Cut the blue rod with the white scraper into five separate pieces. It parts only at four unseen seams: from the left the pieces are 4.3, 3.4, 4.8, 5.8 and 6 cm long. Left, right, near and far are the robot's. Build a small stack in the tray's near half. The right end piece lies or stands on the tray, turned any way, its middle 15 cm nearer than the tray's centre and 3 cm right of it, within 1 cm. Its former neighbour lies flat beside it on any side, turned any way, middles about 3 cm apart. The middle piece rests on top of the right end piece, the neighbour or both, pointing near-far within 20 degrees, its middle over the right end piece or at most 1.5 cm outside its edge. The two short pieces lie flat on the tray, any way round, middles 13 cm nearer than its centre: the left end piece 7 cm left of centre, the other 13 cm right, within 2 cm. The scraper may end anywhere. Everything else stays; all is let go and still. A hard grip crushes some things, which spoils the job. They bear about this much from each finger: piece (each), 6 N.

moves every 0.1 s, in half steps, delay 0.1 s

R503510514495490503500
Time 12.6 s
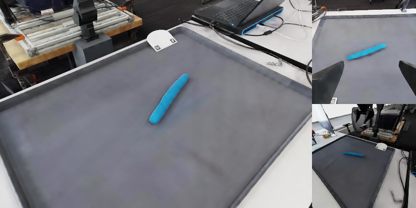C546 R488551399549567444425500434087

R507518529490480509500
R513538561477458516500
R516552585466442523500
R522566598459432524500
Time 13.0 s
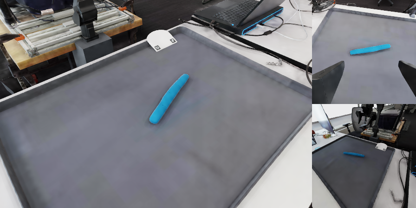C546 R490558410557565450445484418086

R521566602456430523500
R521570604455430519500
R521566604455430517500
R521568602452432514500
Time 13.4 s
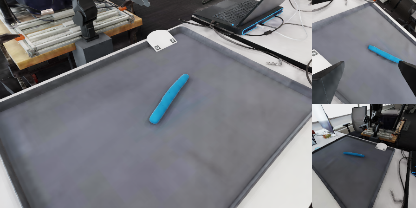C546 R495569428569561461488457410086

R521568604449432512500
R518566601450436508500
R517562597454438505500
R511544571466456502500
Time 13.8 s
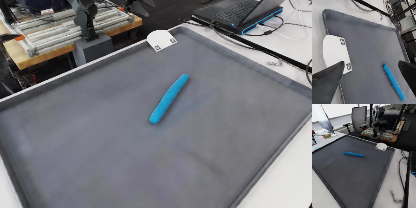C546 R499583450580557479531431434086

R505528548475470500500
R503512520489488498500
R501504506
hold
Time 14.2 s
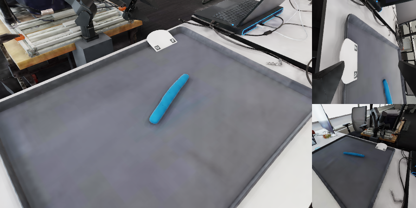C546 R500588458583554486542423452086

hold
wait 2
R500508500
R501516498
R501538498
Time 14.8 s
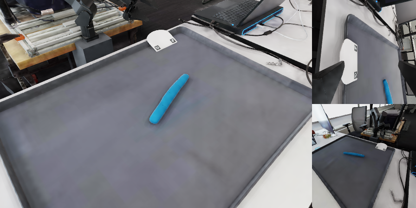C546 R500589458583554486542423452086

R503550495
R505552497500498500500
R507544496
R516532496
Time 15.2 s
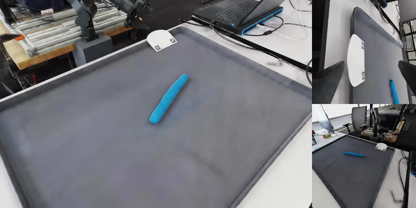C546 R501598458583554486542423451086

R521524495
R526518496
R524520496
R518514498
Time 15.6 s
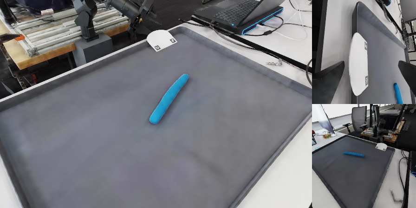C546 R505603457583554486542423451086

R512510497
R506506499500500500460
R502502500500500500460
R500500500500500500460
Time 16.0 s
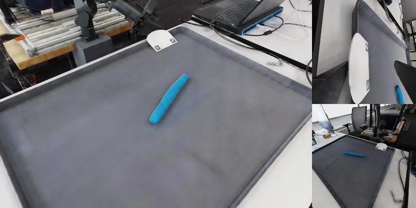C546 R507605456583554486542423451061

R500500500500500500460
R500498500500500500471
R500500500500500500483
hold
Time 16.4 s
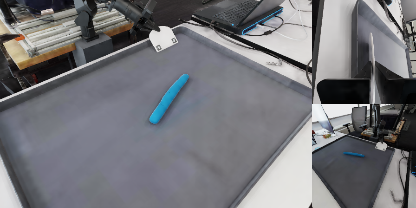C546 R507604456583554486542423451001

hold
hold
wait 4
R500492500
R500484500
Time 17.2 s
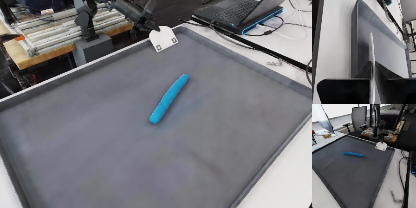C546 R507604456583554486542423451001

R502466489500502502499
R503452479503506503499
R501448446512516505499
R499452418518522508499
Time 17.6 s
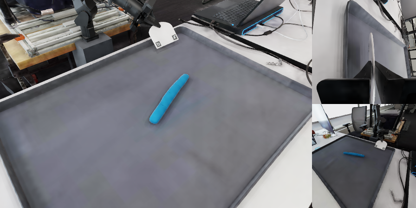C546 R507598453581557485542425449001

R497460394523530509499
R495470386525534510499
R496476380527536510499
R498476381529536509499
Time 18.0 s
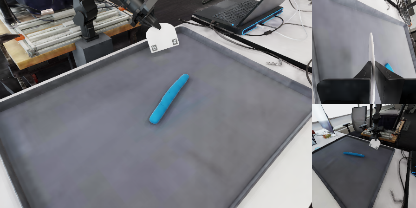C546 R506591429571566477532440426001

R498478381531538507499
R496480380530538505499
R498482379530538503499
R498484379530540503499
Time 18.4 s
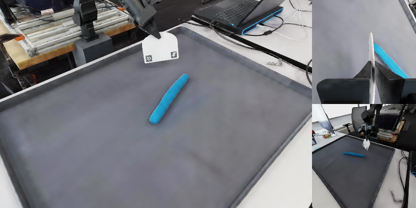C546 R506588404561575474512459410001

R498486381531540501499
R498490381531540499499
R498492379531542499499
R498494381531542499499
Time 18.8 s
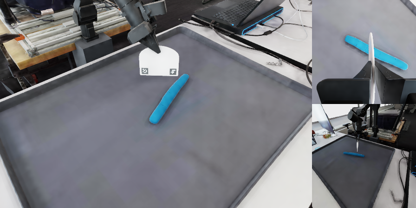C546 R505587383554580474488476404001

R498496387530540495499
R497500392528540495499
R497502420519530495499
R500500449514518497499
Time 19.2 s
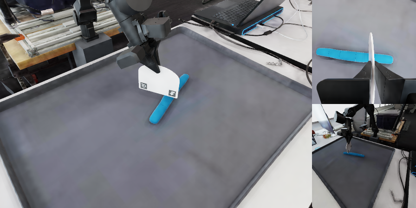C546 R504588361547585476461496408001

R498500476506508499499
R500496492
hold
hold
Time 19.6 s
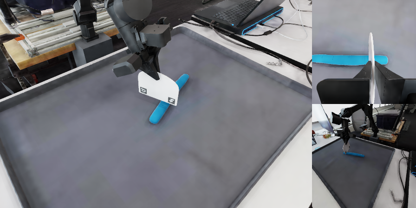C546 R504588357547585477456500410001

hold
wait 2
R498506500
R500514500498500499499
R500526500
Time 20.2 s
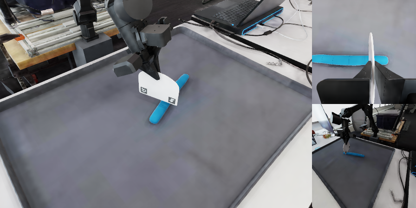C546 R504589357547585477456500410001

R500534500
R500534500
R500534500
R503526505492498502499
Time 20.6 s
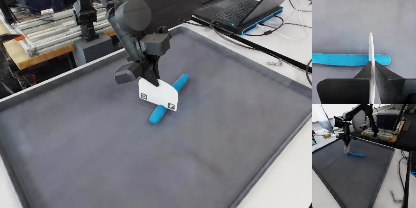C546 R504595357547585476456499410001

R504520509485494506499
R509514520466488514499
R511512528452484522499
R512514534442482524499
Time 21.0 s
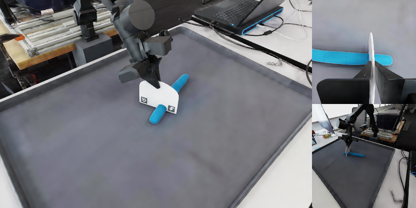C546 R505598359544583465461482410001

R508518535442482522499
R503516530454486515499
R502512524467488510499
R501506512484494504499
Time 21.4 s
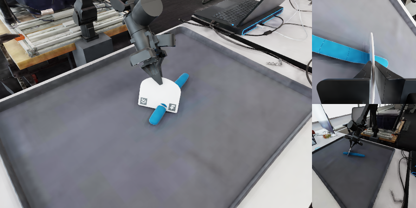C546 R506599365540571441477446419001

R501502506499500502499
R506494499517508494499
R510494500530514489499
R510490500543520483499
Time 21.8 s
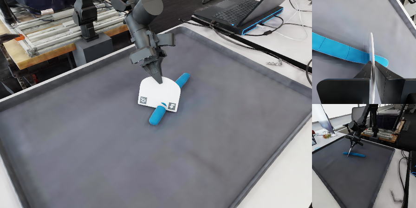C546 R506599366539572442474448418001

R510490500549522482499
R506480499537518485499
R502470500522512490499
R503462505513504495499
